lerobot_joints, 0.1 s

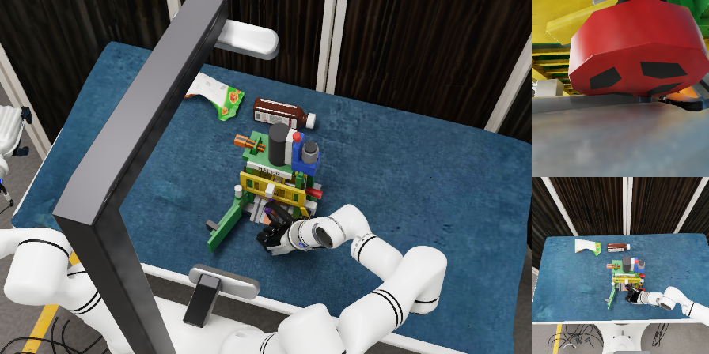R joints 48 -95 43 -85 74 39 -3, 405 -16 74, 72 69 -2, -3 0 -100, 26, tips -14 80 138, -26 121 138, -27 81 80, -45 84 77, -63 89 72. L joints 15 -48 -31 -119 73 68 33, 314 493 270, 45 -10 -89, 88 20 43, 49, tips 12 70 142, 25 134 141, 30 85 81, 49 88 78, 67 93 74. Camera -295 -242 1502, 47 16 -87, 31 -95 0
{"right_j1.pos": 48.2, "right_j2.pos": -95.0, "right_j3.pos": 42.7, "right_j4.pos": -84.9, "right_j5.pos": 74.1, "right_j6.pos": 39.3, "right_j7.pos": -2.9, "right_grip.pos": 25, "right_thumb_x.pos": -13.7, "right_thumb_y.pos": 79.6, "right_thumb_z.pos": 138.2, "right_index_x.pos": -25.7, "right_index_y.pos": 121.4, "right_index_z.pos": 138.4, "right_middle_x.pos": -27.2, "right_middle_y.pos": 80.6, "right_middle_z.pos": 80.3, "right_ring_x.pos": -45.2, "right_ring_y.pos": 84.1, "right_ring_z.pos": 76.9, "right_little_x.pos": -63.2, "right_little_y.pos": 88.6, "right_little_z.pos": 71.8, "left_j1.pos": 15.4, "left_j2.pos": -48.1, "left_j3.pos": -30.5, "left_j4.pos": -118.8, "left_j5.pos": 73.1, "left_j6.pos": 68.2, "left_j7.pos": 33.1, "left_grip.pos": 47, "left_thumb_x.pos": 11.8, "left_thumb_y.pos": 70.1, "left_thumb_z.pos": 142.1, "left_index_x.pos": 24.8, "left_index_y.pos": 134.3, "left_index_z.pos": 141.3, "left_middle_x.pos": 30.4, "left_middle_y.pos": 85.3, "left_middle_z.pos": 81.1, "left_ring_x.pos": 48.8, "left_ring_y.pos": 88.4, "left_ring_z.pos": 78.5, "left_little_x.pos": 66.5, "left_little_y.pos": 93.2, "left_little_z.pos": 74.0}

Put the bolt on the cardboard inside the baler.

{"right_j1.pos": 48.3, "right_j2.pos": -95.0, "right_j3.pos": 42.8, "right_j4.pos": -84.8, "right_j5.pos": 74.4, "right_j6.pos": 39.5, "right_j7.pos": -3.1, "right_grip.pos": 32, "right_thumb_x.pos": -13.7, "right_thumb_y.pos": 79.9, "right_thumb_z.pos": 138.1, "right_index_x.pos": -25.8, "right_index_y.pos": 121.6, "right_index_z.pos": 138.5, "right_middle_x.pos": -27.2, "right_middle_y.pos": 80.6, "right_middle_z.pos": 80.3, "right_ring_x.pos": -45.2, "right_ring_y.pos": 84.1, "right_ring_z.pos": 76.9, "right_little_x.pos": -63.2, "right_little_y.pos": 88.6, "right_little_z.pos": 71.7, "left_j1.pos": 15.4, "left_j2.pos": -48.1, "left_j3.pos": -30.5, "left_j4.pos": -118.8, "left_j5.pos": 73.1, "left_j6.pos": 68.2, "left_j7.pos": 33.1, "left_grip.pos": 52, "left_thumb_x.pos": 11.8, "left_thumb_y.pos": 71.0, "left_thumb_z.pos": 141.9, "left_index_x.pos": 24.8, "left_index_y.pos": 133.6, "left_index_z.pos": 141.2, "left_middle_x.pos": 30.4, "left_middle_y.pos": 85.3, "left_middle_z.pos": 81.1, "left_ring_x.pos": 48.8, "left_ring_y.pos": 88.4, "left_ring_z.pos": 78.4, "left_little_x.pos": 66.5, "left_little_y.pos": 93.2, "left_little_z.pos": 74.0}
